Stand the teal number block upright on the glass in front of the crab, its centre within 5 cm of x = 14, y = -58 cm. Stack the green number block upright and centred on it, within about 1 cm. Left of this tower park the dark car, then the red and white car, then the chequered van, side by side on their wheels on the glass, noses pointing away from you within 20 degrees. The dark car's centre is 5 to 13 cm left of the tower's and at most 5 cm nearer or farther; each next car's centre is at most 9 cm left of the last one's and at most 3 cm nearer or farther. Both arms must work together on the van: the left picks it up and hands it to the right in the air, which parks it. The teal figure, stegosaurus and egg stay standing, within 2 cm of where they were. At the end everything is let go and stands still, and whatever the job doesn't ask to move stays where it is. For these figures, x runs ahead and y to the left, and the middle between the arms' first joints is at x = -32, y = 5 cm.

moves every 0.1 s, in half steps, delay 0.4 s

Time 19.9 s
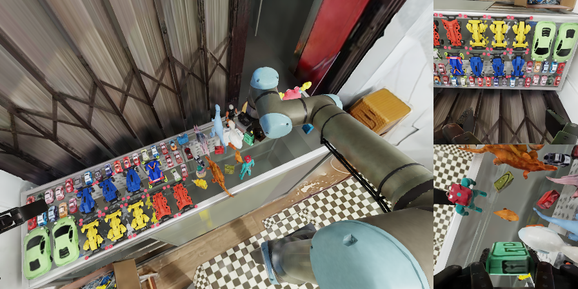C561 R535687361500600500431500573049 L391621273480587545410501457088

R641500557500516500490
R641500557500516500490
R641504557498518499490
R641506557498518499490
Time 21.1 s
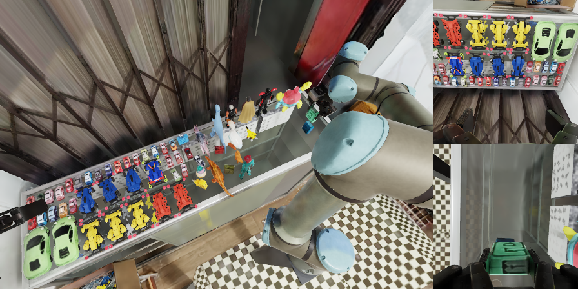C561 R608691392500600500457500590049 L391621273480587545410501457088

hold
hold
hold
R503510499
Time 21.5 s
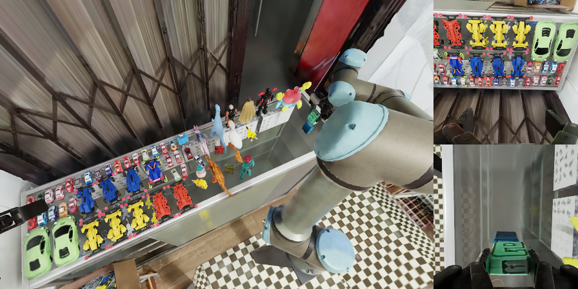C561 R612698394500600500458500591049 L391621273480587545410501457088

R503518499
R503524499
R501524498
R501522498
R501522498
R501514498
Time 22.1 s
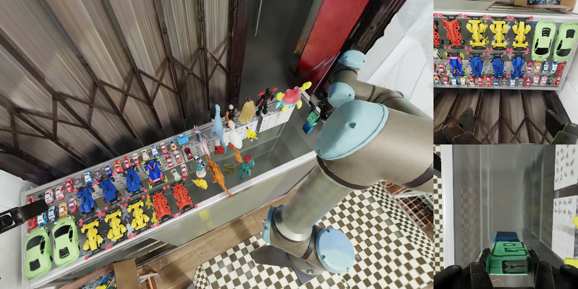C561 R612699394500600500458500591049 L391621273480587545410501457088

R501508498
hold
hold
R500500500500502500514
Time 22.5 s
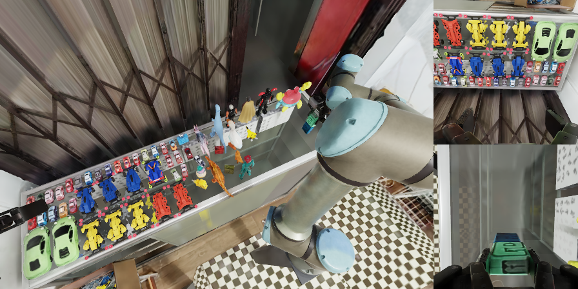C561 R613703394500600500458500591049 L391621273480587545410501457088

R500500500500502500512
R500500500500502500512
R500500500500500500506
R500484500
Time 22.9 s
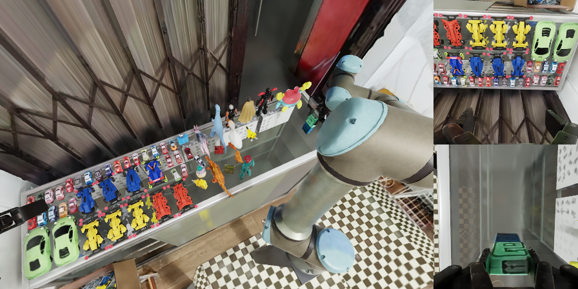C561 R613703394500600500458500591049 L391621273480587545410501457088

R500468500
R479456492500492500500
R457458484501482498500
R410474466499466497500
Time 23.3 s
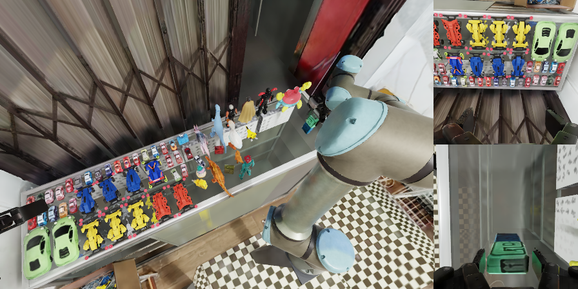C561 R613703394500600500459500591061 L391621273480587545410501457088

R383488454500456496500
R363496444500450496500
R365496445501448496500
R364496447500448496500
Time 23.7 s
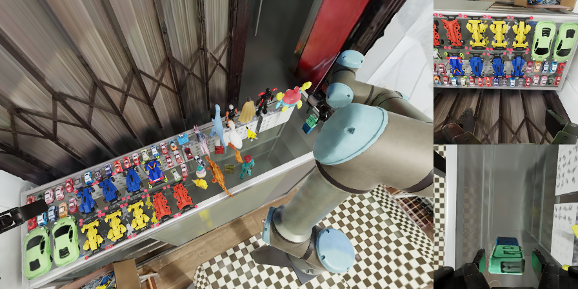C561 R608697392500600499453501588061 L391621273480587545410501457088

R362498446500448496500
R362498446500450496500
R363498444499450497500
R365498445500450496500
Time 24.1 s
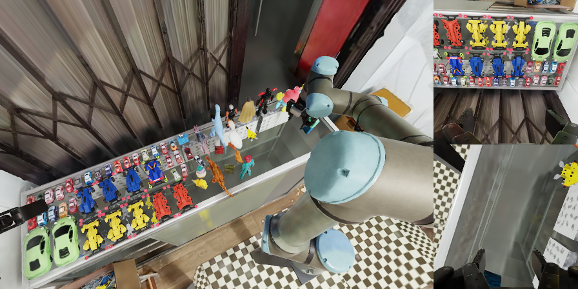C561 R584697382503600499428502570061 L391621273480587545410501457088

R363498444500448496500
R362498446500448496500
R361496448499448497500
R361496448500450496500
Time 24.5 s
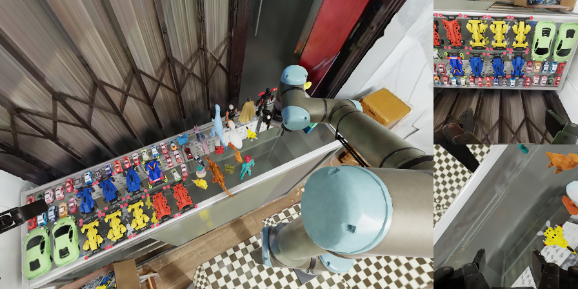C561 R560697372505600500410505543061 L391621273480587545410501457088

R360498452500450496500
R358496457500450496500
R358496464499448497500
R356502474499448497500
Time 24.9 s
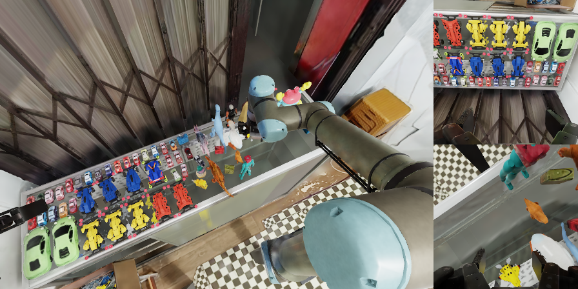C561 R532696361508600502401507508061 L391621273480587545410501457088

R356512480500448496500
R359532483500450496500
R361546482500450496500
R385562487499454497500
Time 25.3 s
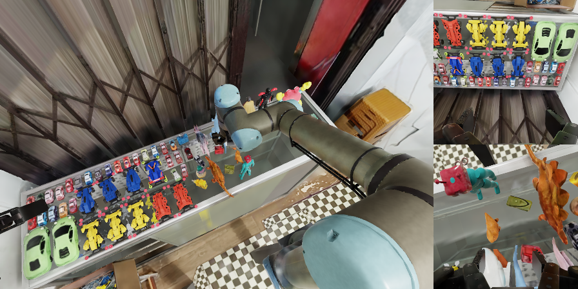C561 R509696355509600504402509480061 L391621273480587545410501457088

R405566492499458497500
R448564497501472498500
R472554500501480498500
R496530500500492500500
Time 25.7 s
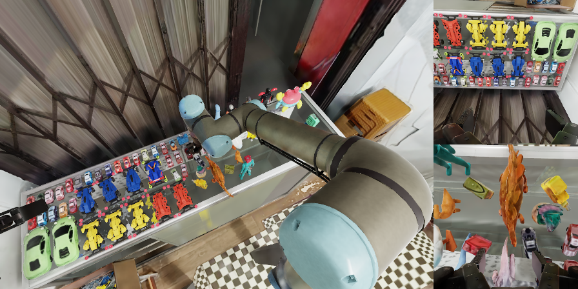C561 R484702352510599506414511451061 L391621273480587545410501457088

R498514499
hold
hold
hold
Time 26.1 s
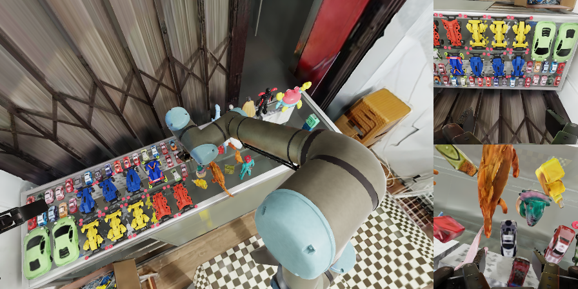C561 R475713352510599508424512436061 L391621273480587545410501457088

R502514501500504500480
R503528503500506500480
R505544504500506500483
R504550506
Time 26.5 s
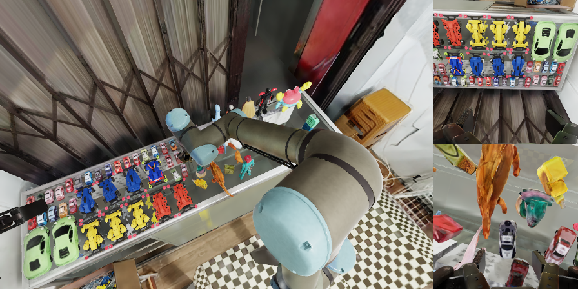C561 R475714351509599507424512436061 L391621273480587545410501457088

R505546504
R503538503
R502520501
R502510501
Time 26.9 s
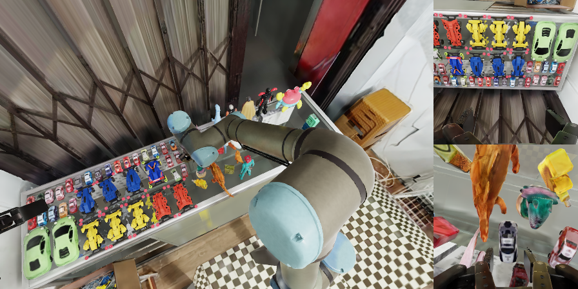C561 R475719352510599507423512438042 L391621273480587545410501457088

hold
hold
hold
hold
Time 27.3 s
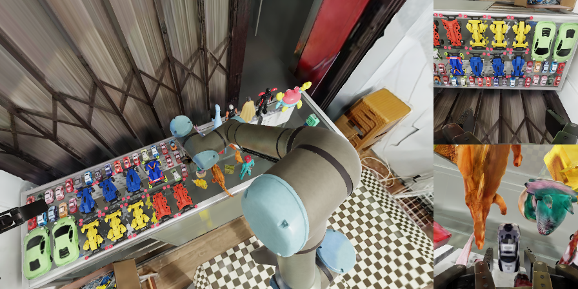C561 R476725352510599507423512438042 L391621273480587545410501457088

R500500500500500500460
R500500500500500500460
R500500500500500500460
R500500500500500500471
R500500500500500500471
R500500500500500500471
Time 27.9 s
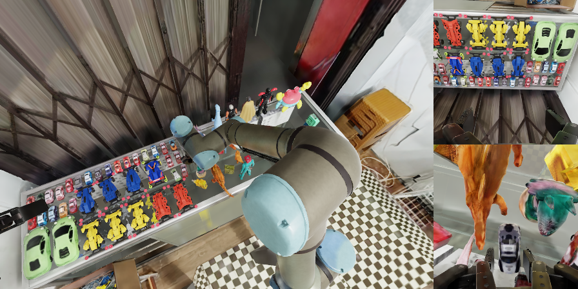C561 R476725353510599507423512438034 L391621273480587545410501457088

R500486500 L500500500500500500460
R500474500 L500500500500500500460
R500450500 L500500500500500500460
R501436503502502501490 L500500500500500500468
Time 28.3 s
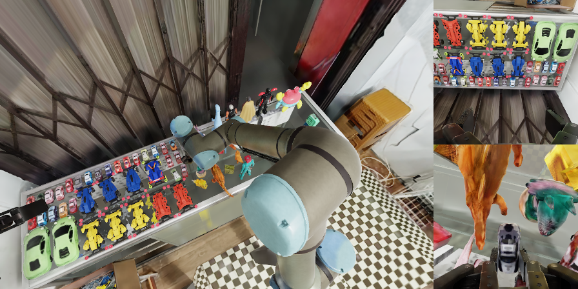C561 R476725353510599507423512438029 L391621273480587545410501457088

R529410509502504501490 L500500500500500500485
R555394514500508500490 L500500500500500500492
R591394519500508500490 L507512509496500499500
R609408522500508500490 L514524520493498495500
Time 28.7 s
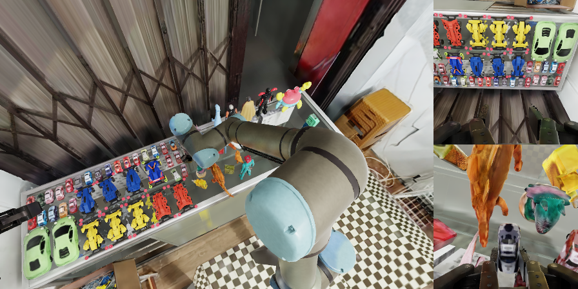C561 R476720352510599507423512438029 L391621273480587545410501457048

R631442526502508501490 L528548538488498493500
R639464529500508500490 L537564550484496492500
R644486531500508500490 L553588569477496487500
R644490537500508500490 L562602579473496486500
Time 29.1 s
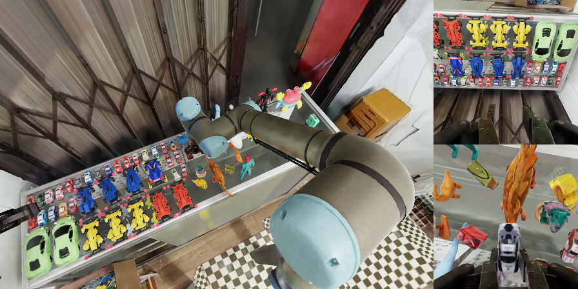C561 R487703355510599506420512441028 L391622274480588544410501457036

R645494542502508501490 L568612587470496482500
R643494545500508500490 L568608587471496485500
R643494547500508500490 L567608589471494485500
R640496548500508500490 L569606590471496485500
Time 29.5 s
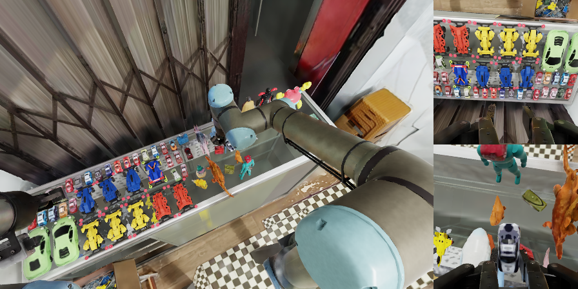C561 R512697360511599506417512445028 L399635284485593534411502455036

R639504550502508501490 L567608589472496483500
R639512550502508501490 L567608589472496483500
R637528549500508500490 L568608587472494483500
R636540549500508500490 L567608589471494485500
